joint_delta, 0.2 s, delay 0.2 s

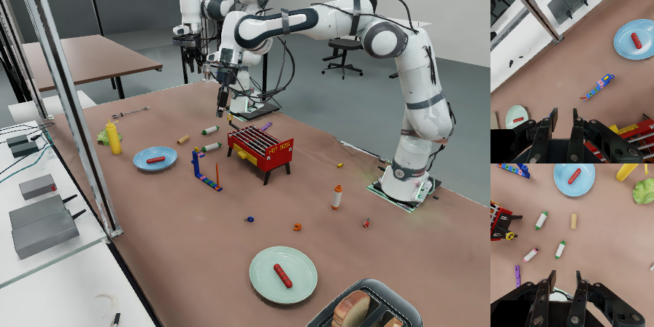R joints 19 -41 -7 -146 -4 107 -9, 334 -459 342, -1 0 -100, 42 -91 0, 36. L joints -50 26 0 -80 24 111 -26, 530 25 330, 39 16 -91, -45 -82 -34, 26. Camera 1126 908 806, -53 -65 -55, -78 63 0

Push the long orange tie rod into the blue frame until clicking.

R500500500500500500500499 L438487554403611598208499
